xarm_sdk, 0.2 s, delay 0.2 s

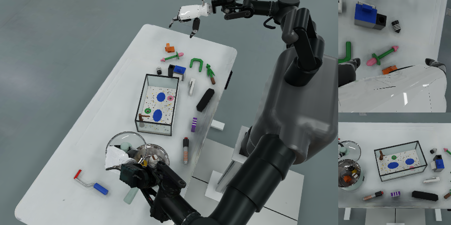R 485 -347 203, 27 44 -86, 90 20 39, 102, tips -27 69 188, -29 194 204, -32 117 142, -51 122 141, -69 129 139. L 439 281 168, 17 -68 -72, 97 25 -1, 30, tips 11 98 199, 12 159 209, 20 115 147, 38 118 146, 56 125 146. Camera 148 525 1002, 21 -46 -86, -91 -41 0
right.set_servo_cartesian([484.6, -347.3, 203.1, 155.6, -19.8, 111.4])
right.set_gripper_position(850)
right.move_thumb(-27.4, 69.0, 187.7)
right.move_index(-29.0, 193.8, 204.2)
right.move_middle(-32.4, 117.3, 141.5)
right.move_ring(-51.4, 122.2, 141.1)
right.move_little(-69.1, 129.3, 139.0)
left.set_servo_cartesian([438.8, 281.0, 168.3, -178.9, 44.1, 105.5])
left.set_gripper_position(245)
left.move_thumb(11.5, 98.2, 199.4)
left.move_index(11.8, 159.3, 209.1)
left.move_middle(20.1, 115.4, 146.9)
left.move_ring(38.4, 117.9, 146.2)
left.move_little(56.4, 125.1, 146.1)

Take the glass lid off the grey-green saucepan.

left.set_servo_cartesian([501.7, 265.0, 159.0, -179.7, 44.6, 106.0])
left.set_gripper_position(0)
left.move_index(11.8, 159.2, 209.0)
